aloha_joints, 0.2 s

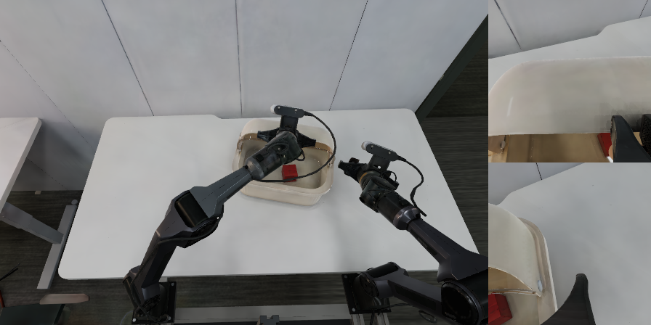R joints 15 65 -35 -60 34 86, 312 -335 225, 70 -27 -66, -44 -90 -9, 65. L joints -57 127 -124 36 59 -51, 413 -103 274, 70 -16 -69, -23 -97 -2, 15. Camera -112 33 959, 53 0 -85, -4 -100 -2
[-0.986, 2.211, -2.172, 0.621, 1.038, -0.890, 0.15, 0.257, 1.140, -0.618, -1.041, 0.598, 1.495, 0.65]

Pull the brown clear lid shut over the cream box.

[-1.033, 2.138, -2.047, 0.589, 1.059, -0.926, 0.15, 0.257, 1.140, -0.618, -1.041, 0.598, 1.495, 0.66]
